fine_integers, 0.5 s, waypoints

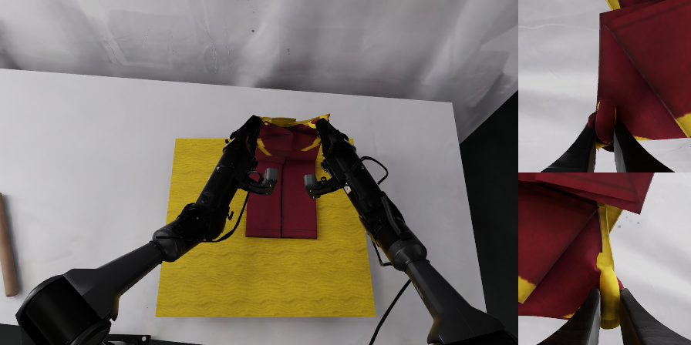R 472 -98 287, 88 48 -5, -9 26 96, 12. L 459 39 294, 94 -33 0, 4 12 -99, 12. Camera 81 -5 899, 41 4 -91, 9 -100 0
47188,-9799,28705,6919,16654,13444,1156,45909,3927,29366,-9189,14899,-13593,1196

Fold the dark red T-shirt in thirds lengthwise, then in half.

36926,-10265,20886,7137,16920,13384,678,35768,3389,21266,-9727,15157,-13373,758
